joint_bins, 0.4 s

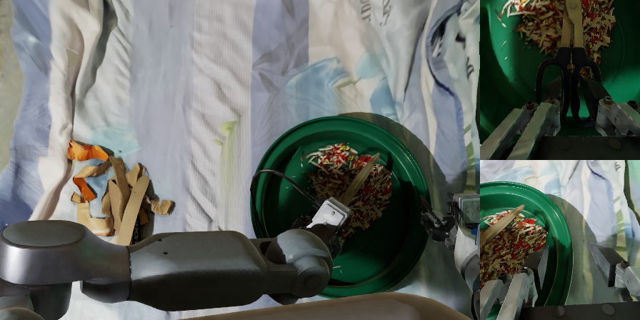R joints -103 62 35 97 29 -12 -2, 311 -383 110, 71 0 -70, 0 -100 0, 52. L joints 25 -82 73 -82 -85 25 -50, 286 -172 69, 31 -30 -90, -68 -73 1, 23. Camera 103 12 1201, 29 -4 -96, -12 -99 0

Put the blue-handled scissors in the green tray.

128 128 128 128 128 128 128 130 131 124 132 142 133 123 138 0
